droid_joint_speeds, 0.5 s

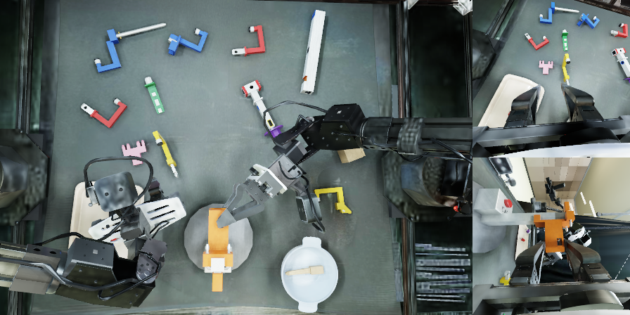R joints -15 16 38 117 73 120, -74 -6 174, -70 71 1, 0 -2 100, 36. L joints -22 14 15 29 88 -140, -21 151 100, 61 20 -77, 32 -95 1, 44. Camera -3 -2 699, 7 -5 -100, 0 -100 5

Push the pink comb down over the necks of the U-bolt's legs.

[0.00, 0.00, 0.00, 0.00, -0.01, 0.01, 1.00, -0.02, 0.06, 0.18, 0.09, -0.14, -0.08, 0.35]
